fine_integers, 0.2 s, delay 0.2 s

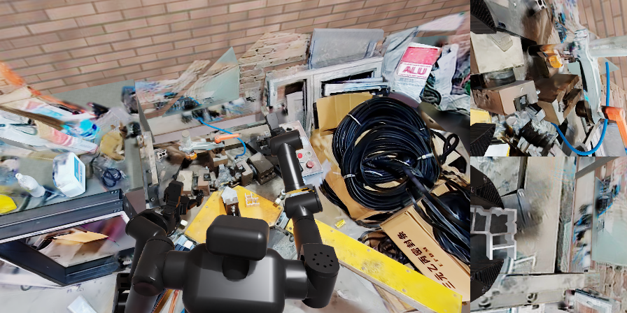R 703 -105 91, 52 25 -82, 43 -90 0, 62. L 377 226 170, 80 -12 -58, -16 -99 -1, 105. Camera -111 1 1328, 50 3 -87, 8 -100 1
70340,-10486,9140,-28036,-6356,-8856,6211,37668,22588,17032,27330,-2220,13997,10520

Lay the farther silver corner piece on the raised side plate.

70609,-10091,7117,-28070,-6341,-8817,5491,37668,22589,17032,27330,-2220,13997,10520
